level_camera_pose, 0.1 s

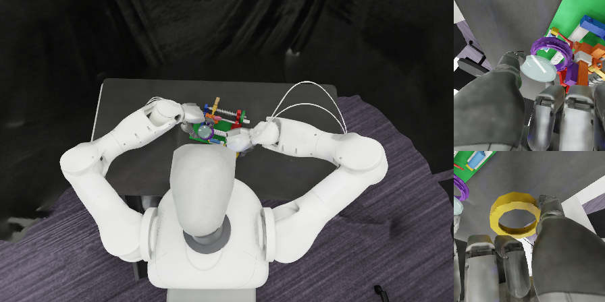R 30 1056 327, -20 97 11, 98 20 -1, 72, tips -49 -59 201, -46 -144 198, -17 -77 100, 3 -78 93, 23 -84 83. L -89 1096 432, 18 97 -16, 71 -1 71, 56, tips -50 64 201, -50 131 201, -20 75 101, 1 77 96, 18 80 85. Camera 1240, 1 95 30, 100 -1 0
R508764332480597511598520499072t500500500i500500500m500500500r500500500l500500500 L478774358518597484571499571056t500500500i500500500m500500500r500500500l500500500

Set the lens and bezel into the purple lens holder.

R508764332480597511598520499028t500501500i500501500 L478774359518597484571499571047i500501500
